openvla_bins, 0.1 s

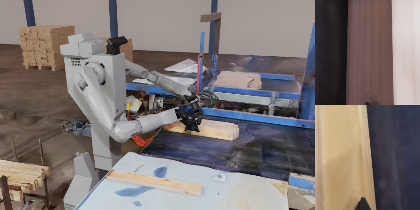R 289 187 1978, 70 60 38, -36 76 -54, 0. L 341 119 2126, 35 87 -34, -30 -24 -92, 0. Head -10 43. Camera 877, 0 -94 -34

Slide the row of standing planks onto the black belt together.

130 127 132 128 128 128 0 130 127 131 128 128 128 0 128 128
